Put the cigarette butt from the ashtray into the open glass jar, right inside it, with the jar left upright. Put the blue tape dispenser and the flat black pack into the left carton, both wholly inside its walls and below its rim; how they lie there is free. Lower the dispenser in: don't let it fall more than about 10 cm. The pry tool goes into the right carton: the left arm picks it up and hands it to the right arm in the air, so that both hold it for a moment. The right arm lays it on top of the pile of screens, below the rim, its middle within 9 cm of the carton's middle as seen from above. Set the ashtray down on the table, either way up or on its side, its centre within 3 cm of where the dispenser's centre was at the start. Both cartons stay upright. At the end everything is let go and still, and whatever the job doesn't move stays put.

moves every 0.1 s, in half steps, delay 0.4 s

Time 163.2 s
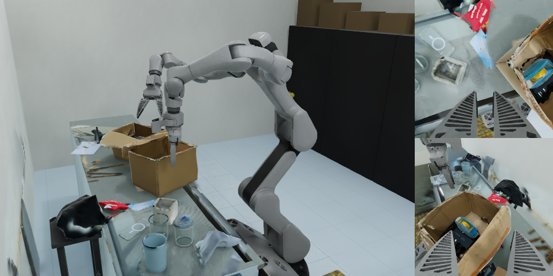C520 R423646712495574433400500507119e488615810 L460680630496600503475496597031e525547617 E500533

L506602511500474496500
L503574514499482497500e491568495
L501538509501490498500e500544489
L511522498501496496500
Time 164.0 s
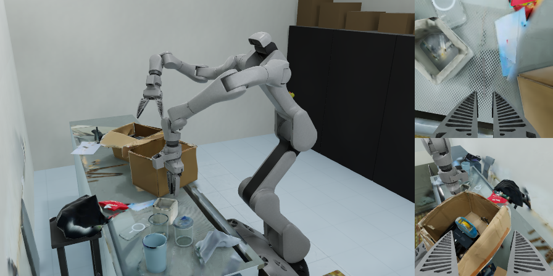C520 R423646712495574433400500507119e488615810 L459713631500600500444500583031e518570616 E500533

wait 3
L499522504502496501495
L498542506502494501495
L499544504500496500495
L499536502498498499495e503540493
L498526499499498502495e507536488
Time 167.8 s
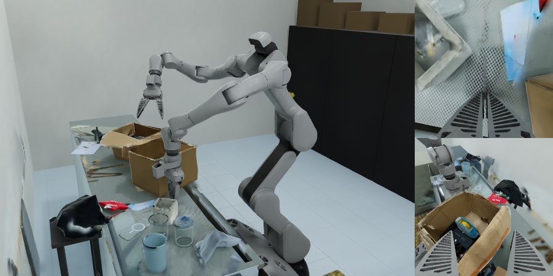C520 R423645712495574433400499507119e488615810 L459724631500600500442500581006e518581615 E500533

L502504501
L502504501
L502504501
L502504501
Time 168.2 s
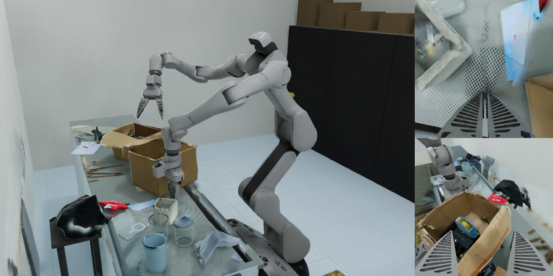C520 R423645712495574433400499507119e487615808 L459724631500600500442500581006e519580614 E500533

L502504501
L502504501
L502504501
L502504501
L502504501
R507504477499494497500 L505476498502508501500
R514506452499486497500 L507446494502516501500
R521498418496478499494 L505406481503540503500
R526492394494474500494e456490449 L509380471504562506500
R528490382491470501460e454488442 L512366470504568506500
R517482384490472505460 L513364473504568506500
R525488379489470502460 L506368479506570507500e542444475
R534492378489470500465 L503374486504570506500e539458476
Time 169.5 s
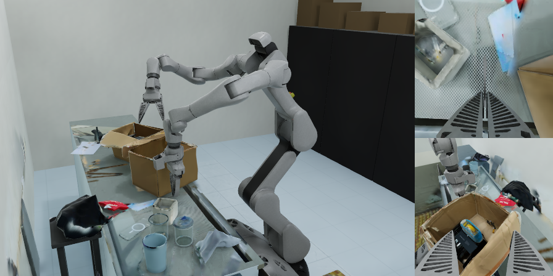C520 R428649701505574433400503496114e483616803 L461711630499600502461497592006e522573611 E500533

R533494380487472499470e467488419 L497392503504568506500
R532494384487472499489e470482422 L479396520504570506500
R514488409489480502500 L458396535505578510500e502416533
R517486427489484500500 L445386547504588512500e498404549
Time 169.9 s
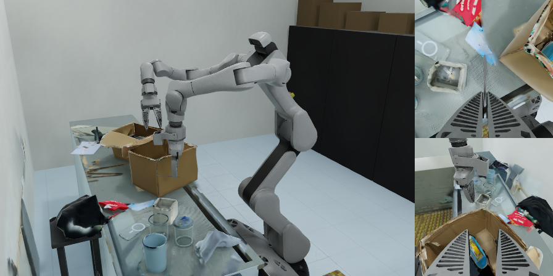C520 R434650676521570431404502474040e475615787 L462682625495600507518494598006e530558606 E500533

R513496462494490500500 L441392548502600516500e503412542
R505498487e489478502 L451406543501606515500e507432531
Re487472516 L475436531498592512500e512458513
R484488502 L490468520498564510500
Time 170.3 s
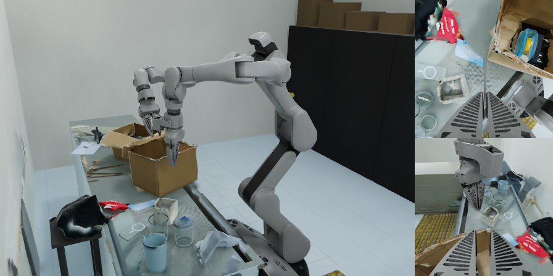C520 R439650657532564430409501459028e471614775 L457670628494599512550493586006e532550607 E500533

R489492500 L496490509502528505500
R496498499 L497496501502506501500
L496496499
hold
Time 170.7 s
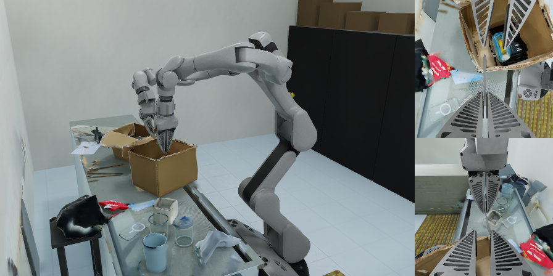C520 R441650656534564431410501457028e470612773 L451659633493599515587499550006e533542611 E500533

hold
hold
hold
hold
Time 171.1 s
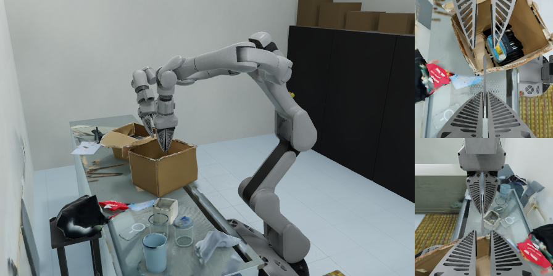C520 R440649656533564430410500457028e470611773 L450658634493598516590499543006e534542611 E500533

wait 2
R504512489
R511524478
R516526474
R518528477e498496495
R515528478503500499495e495492496
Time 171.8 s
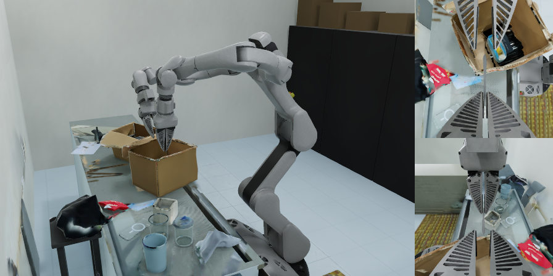C520 R440649655533564430410500457028e470611773 L450658634493598516590499543006e534542611 E500533

R502512479499500502495
R501506485500500500495
R504506495500500500495
R503504499500500500495
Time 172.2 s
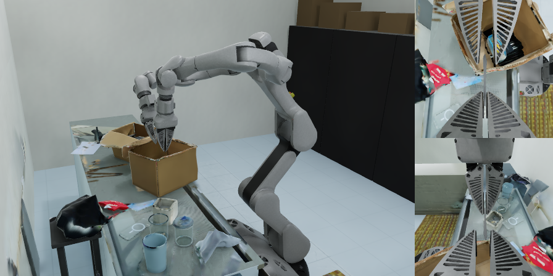C520 R443655651533564431410501457027e470612772 L450658634493598516590499543006e534542611 E500533

R502502501501500498495
R502504501501500498495
R502504501501500498495
R504502500500500500495
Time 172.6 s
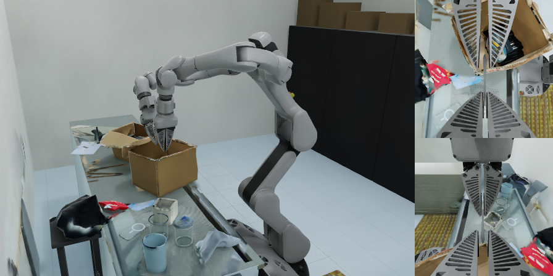C520 R443656648533564430410500457018e470612771 L450658634493598516590499543006e534542611 E500533

R503502499500500500495
R500502500500500500495
R498502499500500500495
R497502501500500500495
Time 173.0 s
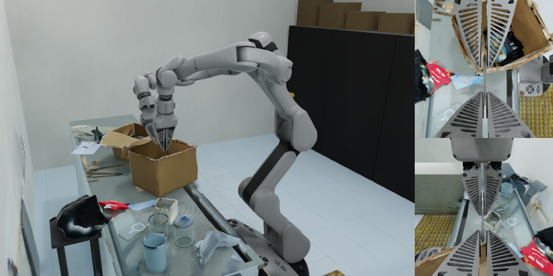C520 R443656648533564430410500457009e470612771 L450658634493598516590500543006e534542611 E500533

R500502500500500500495
R500500500500500500508
hold
hold
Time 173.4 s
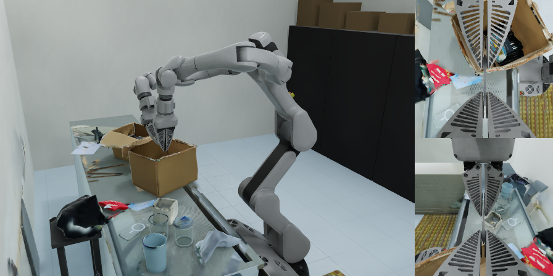C520 R444656648533564430410500457007e470612771 L450658634493598516590499543006e534542611 E500533

hold
L500502500500500500524
L500502500500500500524
L500502500500500500514
hold
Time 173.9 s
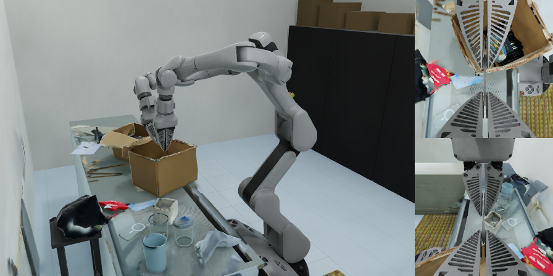C520 R444656648533564430410500457008e470612771 L450658634493598516590499543006e534542611 E500533

hold
hold
hold
hold
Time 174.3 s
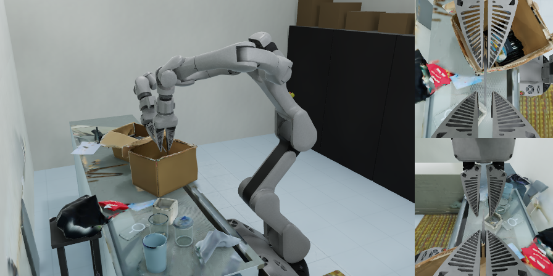C520 R444656648533564430410500457008e470612772 L450658634493598516590500543028e534542610 E500533

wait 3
R487494523 L508498479498504499500
R476488546 L515494461497510501500
R462480577504504501500 L515526444495522502500
R453476600508510501500 L517562434491534501500
R449478615512516502500 L522584433490538498506
R449484620516522504500e509452587 L522590433490540498506
R451486622518524505500e514450585 L524590432490540498508
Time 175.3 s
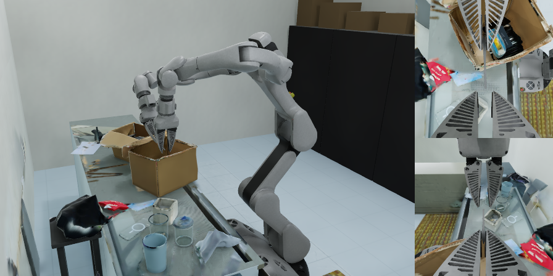C520 R441655655533564431409501458008e470611776 L452658628493599514593501538028e536542609 E500533

R442482623517524506500 L524590432493540497507
R445484620516526504500 L522588433493538497505
R449486620514526503500 L523588434491538496500
R451490622511524504500 L521572450493530495500
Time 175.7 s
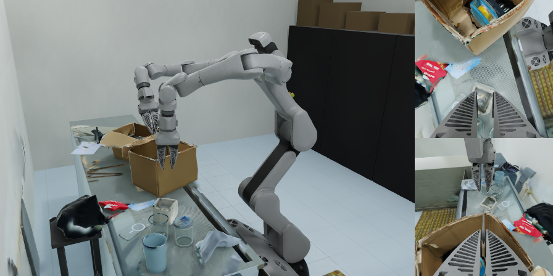C520 R431652681522572434404503471008e472603792 L456676611496600506600503507034e535550605 E500533

R451494622509522505500 L516554465498522495500
R451500622505522504500 L509530482499512497500
R453504621501522503500 L506514496
R455510622499520502500 L502504501
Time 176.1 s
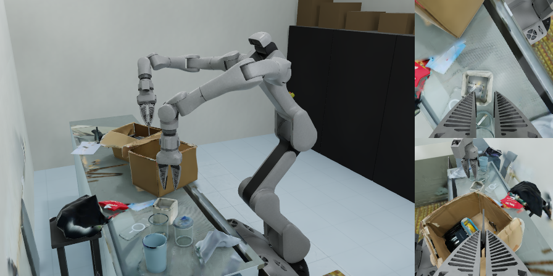C520 R421650705509579439401503488008e478597806 L460692598499600501598502482038e532558604 E500533

R452514623497518503500 Le491494507
R453518621493516502500 Le490494509
R456522620491516501500 L492496503
R458532619492516499500
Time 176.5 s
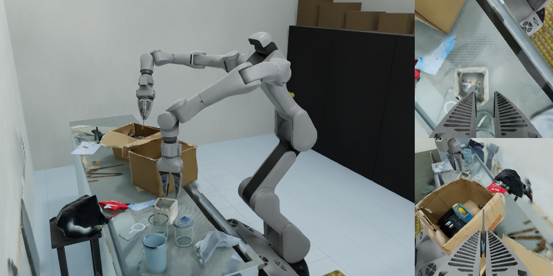C520 R411650729498580440400500504008e486595816 L461695596499600500597501477038e531562605 E500533

R458536619494514500500
R461552607496510500500
R466568594496506500500
R478566562
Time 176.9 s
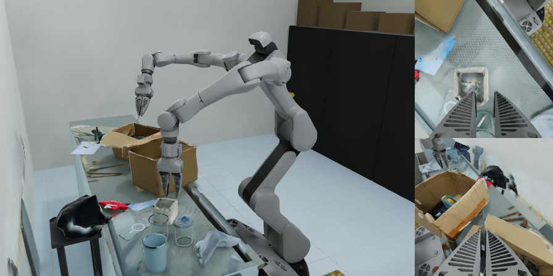C520 R402652750490577437401499514008e492594822 L461696595499600500597501476038e530561605 E500533

R487558538
R496534516
R501516503
R503506499
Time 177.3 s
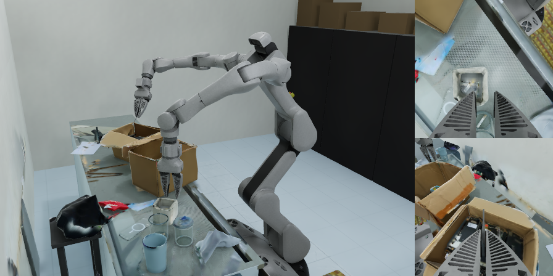C520 R395662771485575435402499521008e492598821 L461696596500600500597500476038e530561605 E500533

R503506499
R503506499
R503506499
R503504499
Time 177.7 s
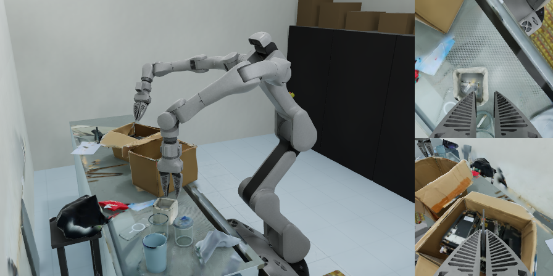C520 R393667775485574434402499521008e490601818 L461696596500600500597500476038e530561606 E500533

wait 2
R496526499 L500526500
R493548497 L502552501
R491570495 L506566502
R490582494 L506568500
R493572495 L506554500
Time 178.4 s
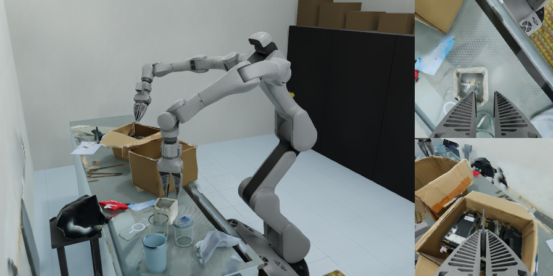C520 R393669775486574435402499520008e489603817 L460697595499600500597501477038e529563606 E500533

R496556494 L506540502
R498538495 L504526501
R500530496 L504518500
R500516496499500497518 L503510499498500499462
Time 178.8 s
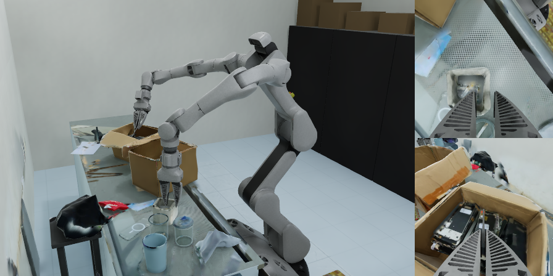C520 R392682775486575435402500520008e486608812 L461707596499600500597501477038e526568607 E500533

R500506496499500497518 L501506498498500499462
R496496494499500502511e499496502 L501504498498500499482
R494494498e503494508 L501504498500500500484
R497498503 L501504498500500500484
